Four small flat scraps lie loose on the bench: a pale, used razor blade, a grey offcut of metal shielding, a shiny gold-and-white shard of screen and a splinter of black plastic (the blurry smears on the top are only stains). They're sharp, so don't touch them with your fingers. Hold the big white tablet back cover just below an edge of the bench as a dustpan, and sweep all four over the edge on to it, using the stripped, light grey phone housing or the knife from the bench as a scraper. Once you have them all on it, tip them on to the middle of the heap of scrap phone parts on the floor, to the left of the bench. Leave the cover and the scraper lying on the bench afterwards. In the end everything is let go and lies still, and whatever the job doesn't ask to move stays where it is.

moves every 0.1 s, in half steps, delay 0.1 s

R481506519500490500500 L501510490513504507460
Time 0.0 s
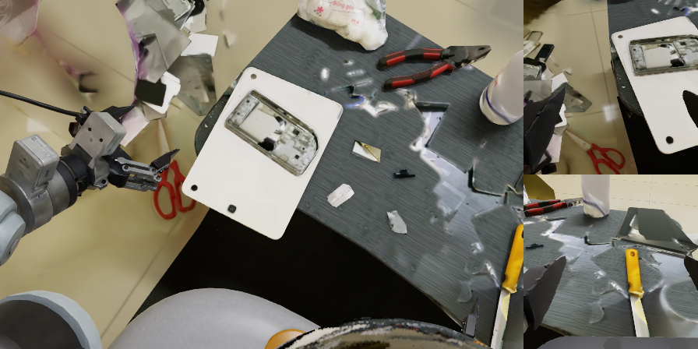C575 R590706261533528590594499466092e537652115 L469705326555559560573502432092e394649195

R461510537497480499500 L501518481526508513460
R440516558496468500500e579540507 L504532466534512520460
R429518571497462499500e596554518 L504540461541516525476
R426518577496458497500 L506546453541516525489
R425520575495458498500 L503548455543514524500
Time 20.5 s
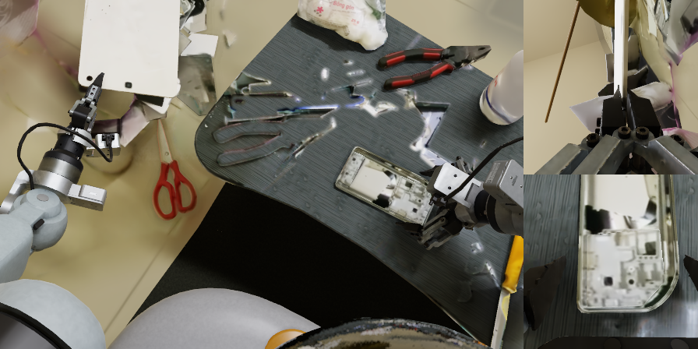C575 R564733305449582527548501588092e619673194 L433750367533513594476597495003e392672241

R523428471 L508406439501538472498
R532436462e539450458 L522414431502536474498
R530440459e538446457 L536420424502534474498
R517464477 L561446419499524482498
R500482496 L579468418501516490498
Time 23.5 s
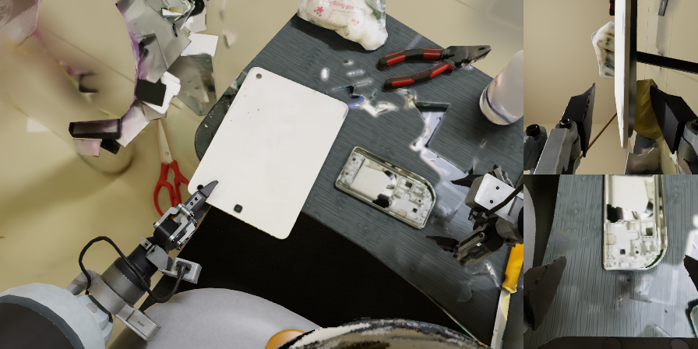C575 R570719297449581528548500588092e628660188 L488735311567500575500600500045e390664220

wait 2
L478500476
L455500451
L444508435
L444506439
L466506464
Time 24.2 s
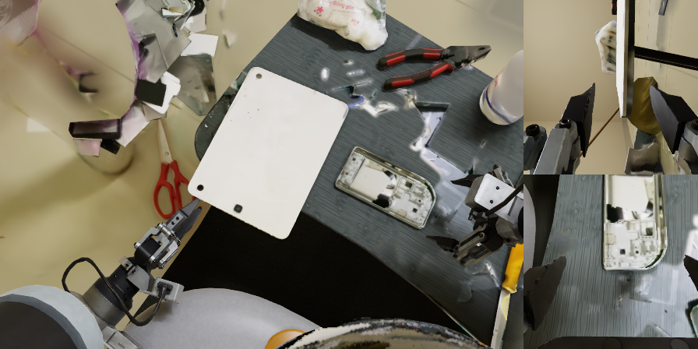C575 R570719297449581528548500588092e628660188 L479734300566499575501600500045e388660218

L489506488
hold
hold
hold
hold
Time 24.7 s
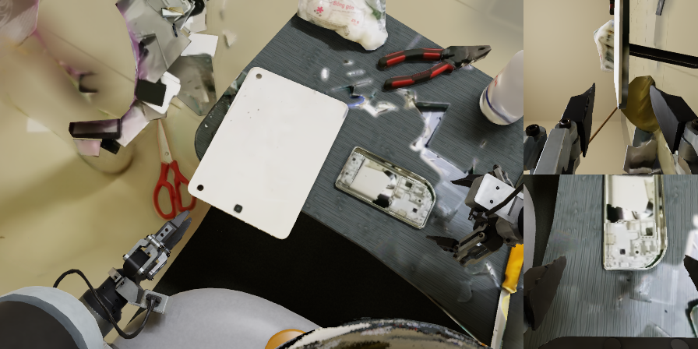C575 R570719297449581528548500588092e628660188 L477735298567500575500600500045e387658217

hold
hold
hold
hold
hold
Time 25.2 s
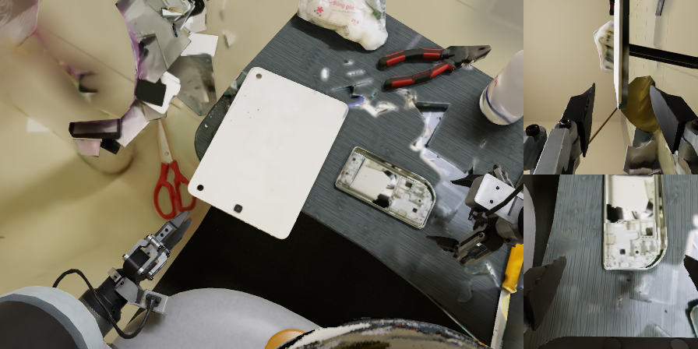C575 R570719297449581528548500588092e628660188 L477735298567500575500600500045e387657217

hold
hold
hold
hold
hold
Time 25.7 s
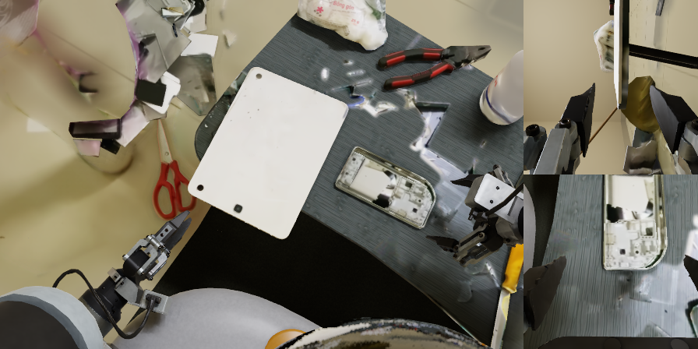C575 R570719297449581528548500588092e628660188 L477735298567500575500600500045e387657217

done
